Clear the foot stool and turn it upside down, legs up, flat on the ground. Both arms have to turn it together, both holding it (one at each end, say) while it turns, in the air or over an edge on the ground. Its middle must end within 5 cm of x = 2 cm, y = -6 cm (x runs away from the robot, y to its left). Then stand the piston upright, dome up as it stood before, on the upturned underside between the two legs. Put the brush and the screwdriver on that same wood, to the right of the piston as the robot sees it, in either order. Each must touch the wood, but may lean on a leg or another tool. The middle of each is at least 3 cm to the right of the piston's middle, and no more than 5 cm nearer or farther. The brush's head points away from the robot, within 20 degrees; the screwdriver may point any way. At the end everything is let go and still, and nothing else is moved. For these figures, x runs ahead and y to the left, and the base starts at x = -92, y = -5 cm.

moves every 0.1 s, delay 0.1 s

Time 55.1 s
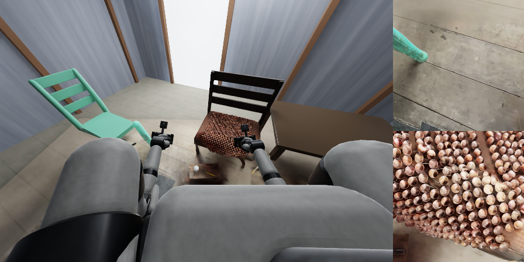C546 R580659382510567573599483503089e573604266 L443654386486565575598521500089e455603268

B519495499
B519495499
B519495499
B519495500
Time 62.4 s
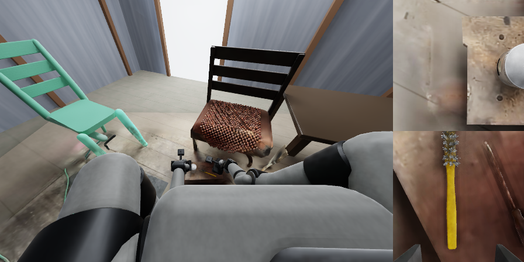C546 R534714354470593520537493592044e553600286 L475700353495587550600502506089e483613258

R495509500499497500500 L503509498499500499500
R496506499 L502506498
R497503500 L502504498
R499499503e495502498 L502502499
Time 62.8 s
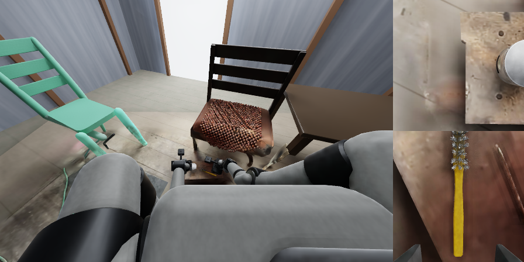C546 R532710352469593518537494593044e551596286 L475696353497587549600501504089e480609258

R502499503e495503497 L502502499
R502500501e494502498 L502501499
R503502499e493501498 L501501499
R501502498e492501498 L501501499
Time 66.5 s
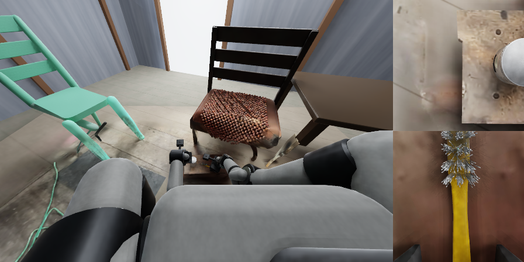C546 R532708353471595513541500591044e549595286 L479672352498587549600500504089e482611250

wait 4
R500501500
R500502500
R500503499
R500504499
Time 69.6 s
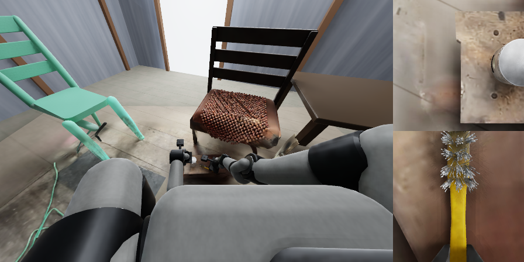C546 R530707352471595512540501592009e550590291 L479672352498587549600501504089e482611250

R519487497499511500492e475535438 L500497499
R510502475496516505492e484529449 L501496501
R522515467494520504492
R532509482497520501492 L501503500
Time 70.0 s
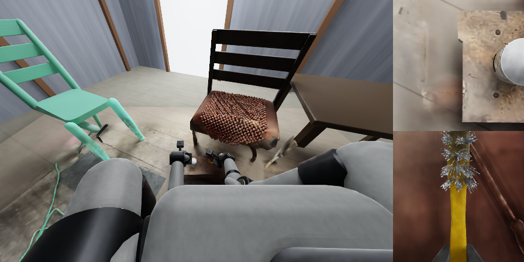C546 R539705359474595519554498584009e543601281 L478675356497587549600501504089e483612254

R532499497500520500492
R528495504501520501492 L499502499
R526498500500520502492
R532498499500520500492 L506507502498502500500
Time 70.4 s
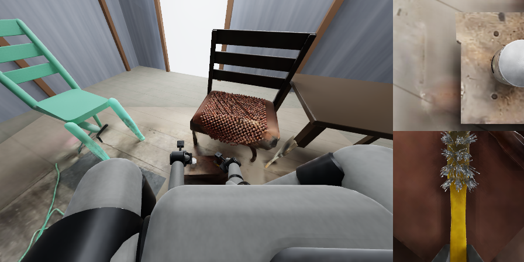C546 R552708355480595523575500566009e542603278 L479675356498587549600501504089e483612255

R533497501501520500492 L514513505496505500500
R530496503501520501492 L520517508495507500500
R530497503501520501492 L522511516497508501500
R527502501501519500492e515496509 L524512516496508500500
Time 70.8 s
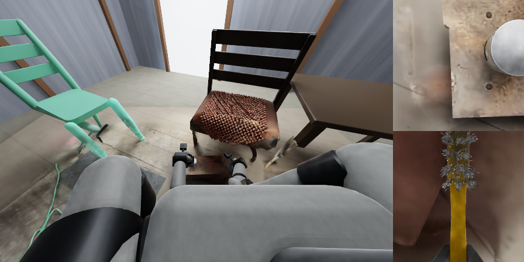C546 R564708354486595527589500546009e543602279 L482683355499590543600501499089e483611258

R525507497500518500492e520495510 L523514514495508500500
R524520489499517500492 L522513515496508501500
R519527488500516500492 L524512516497508500500
R516516494500509499492 L516505512498505500500
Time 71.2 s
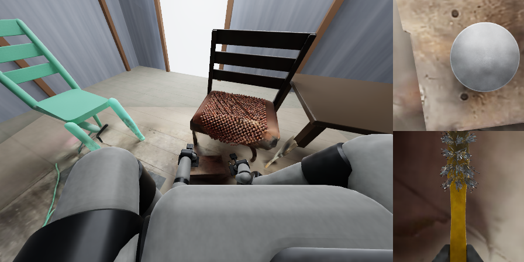C546 R571713351493595530598502518009e552600285 L492691359504594535599501488089e483608269

R512520498501506498492 L507503508
R506524496501505500492 L501503502
R504526495501504500492 L501502503
R503525494 L500505499
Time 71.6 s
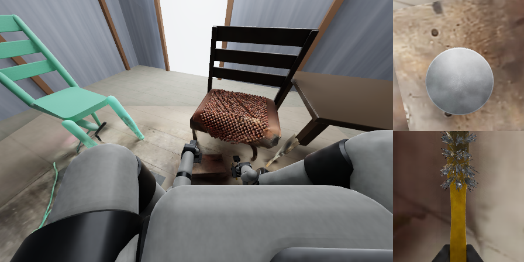C545 R574713348497595531600500509009e555595285 L494683362505593535599500484089e482604271

R503521496 L499507497
R502519494 L498506498
R502516494 L500504498
R501514495500502500492
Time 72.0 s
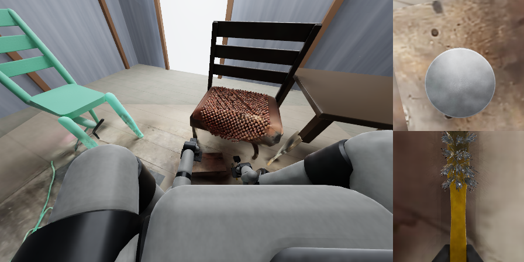C545 R576712349498595531600500508009e556595287 L495678363505594535599501484089e483604272

R502511496
R500511497
R503511497
R503510499
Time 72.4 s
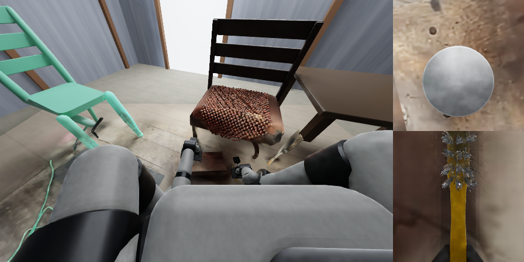C546 R572715345498595532600500507009e555597284 L493677360505594535599501484089e480606268

R503507499
R502504499
R503502499
R502502499 L500497501
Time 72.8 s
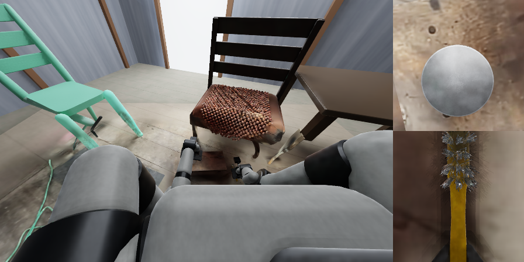C545 R576713348498595532600500507009e558595286 L495674362505594534599501485089e483604270

R501502498 L500498501
R502502497
R501502497
R500501499
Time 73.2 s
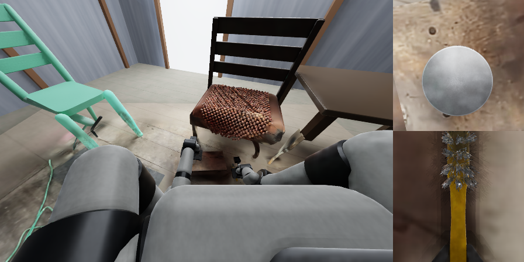C545 R576713348498595532600500507009e559595286 L495673362505594535599501485089e483604270

hold
hold
R498501501
R497501501
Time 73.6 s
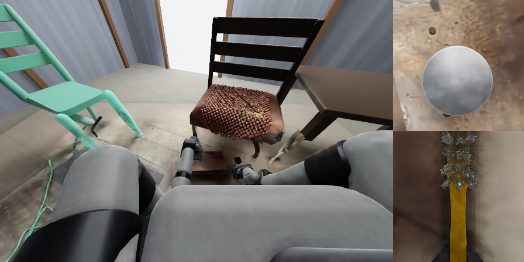C545 R577713347499595531600499507009e559595286 L495673362505594535599501485089e483604270

hold
hold
hold
hold
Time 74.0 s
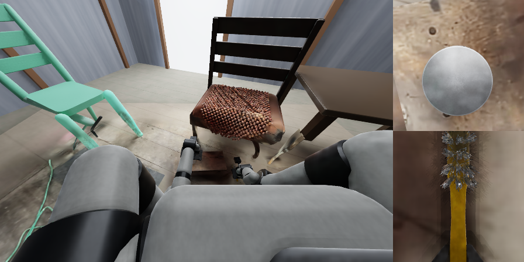C545 R576713348498595532600500507009e559595286 L495673362505594535599501485089e483604270

hold
hold
hold
hold
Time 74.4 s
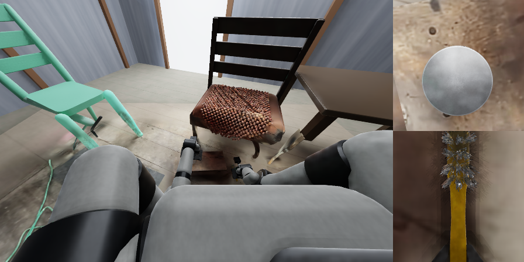C545 R576713348498595532600500507009e559595286 L495673362505594535599501485089e483604270

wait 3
R501500500500500500515
R501500500500500500515
R499498501500500501513
R497496502
R493491506501498501500
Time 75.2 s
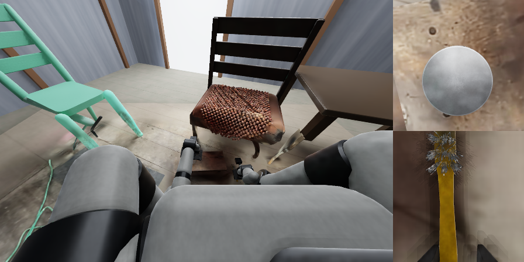C545 R578713346499595530600499506022e558595286 L495673362505594535599501485089e483604270

R491490504501496501500
R491488502499494501500
R494487501498492501500
R496482503498490500500
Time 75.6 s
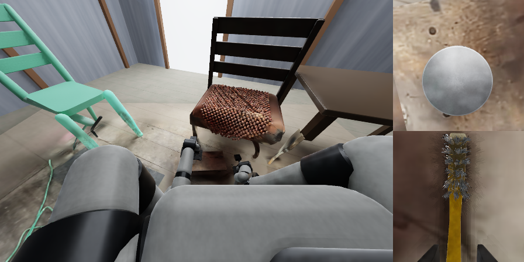C545 R577707350497595532599499514022e546596284 L495673362505594535599501485089e483604270

R497478505499488500500
R494474506498486500500
R492471509498483500500
R491473510499482499525
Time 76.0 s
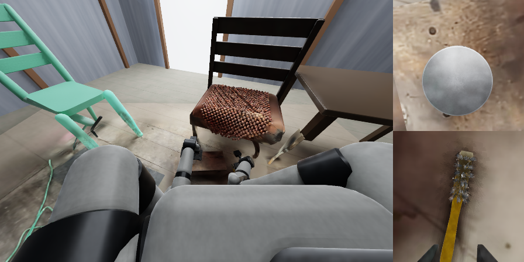C545 R577699352494596529596498528022e539596282 L495673362505594535599501485089e483604270

R491478508498481499525e498510485
R488490503497481499514e507513484
R491497501496481498500
R495502498496482497500
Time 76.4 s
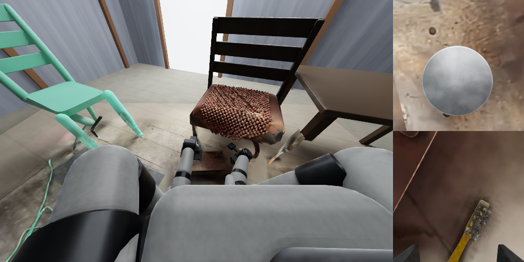C545 R569687361486595526583497556046e537598278 L495673362505594535599501485089e483604270

R492502502497481497500
R486500507498480498500e515506496
R487500506499480498500e516506497
R493497509502481497500
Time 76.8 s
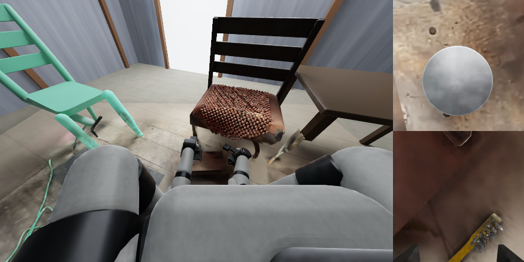C545 R564688362483597519565496576046e541600276 L495673362505594535599501485089e483604270

R491497509504481497500
R488498508503481497500
R488498508502481497500
R490499508502481496500
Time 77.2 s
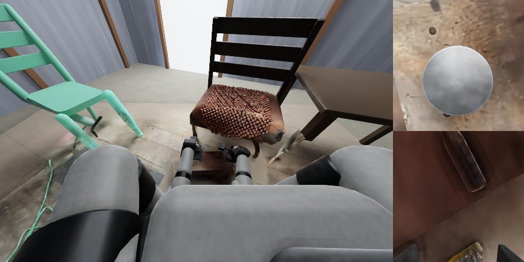C545 R559686366481596519542490590046e546602275 L495673362505594535599501485089e483604270

R491497509503481495500
R490496506504481495500
R492497503504483495500
R499500500502490496500
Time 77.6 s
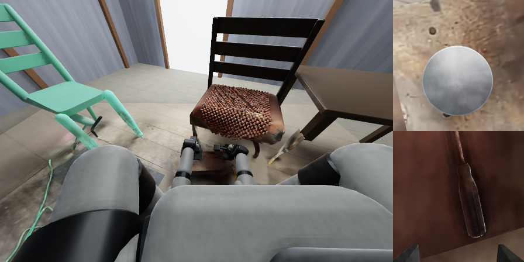C545 R551685369479596519516485597046e550602276 L495673362505594535599501485089e483604270

R503500503500494497500
R502500506498494497500
R500498509498493497500
R500496510498494497500
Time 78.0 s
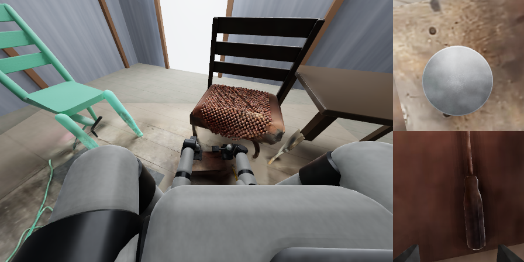C545 R550685369480597516506485599046e552601278 L495673362505594535599501485089e483604270

R501497509498494497500
R501498507497494498500
R502498505498496498500
R504498504
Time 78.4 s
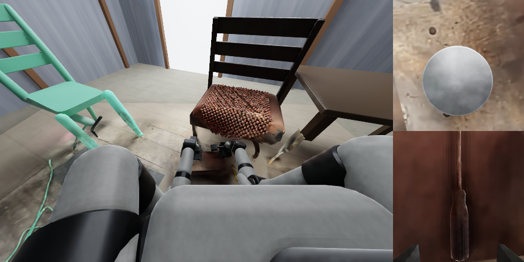C545 R548684372480597512499487599046e554598283 L495673362505594535599501485089e483604270

R505500501
R504501499
R505500500
R505500500
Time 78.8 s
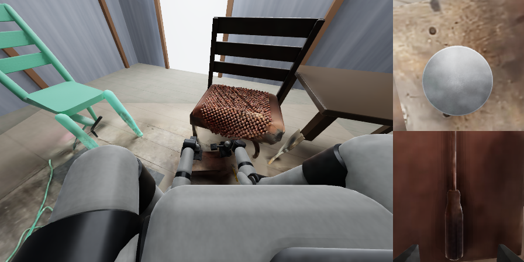C545 R548684373480597512498487599046e554597284 L495673362505594535599501485089e483604270

R503501499
hold
hold
hold
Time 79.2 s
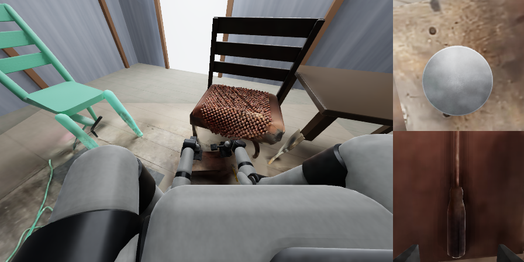C545 R548684372481598511497488599046e554596286 L495673362505594535599501485089e483604271

R500508502496500500500 L501511506
R500514502492500500500 L502519510
R502510506494501499500 L501520509
R504501512 L503511511
R502504510500501499500 L502511510
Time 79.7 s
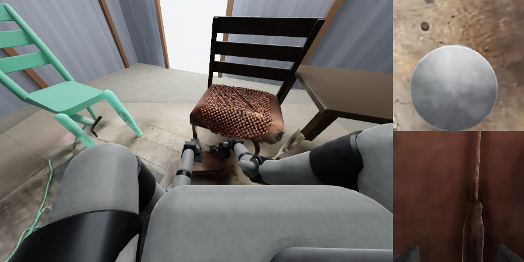C545 R547689371481598501496498600046e557587296 L496680362505595532599500484089e484603273

R500510500 L500513506
R500511498 L499513503
R500508500e501502505 L499509505
R501503506 L500507507
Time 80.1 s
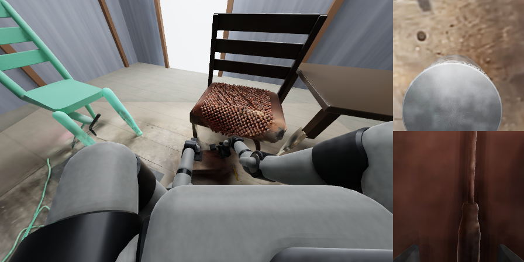C546 R545691367482598500498499600046e553588293 L494683361506594533598500482089e480606271

R501505505500502500500 L500507505
R500509501 L500508503
R500510499 L500507502
R499507498 L500504502
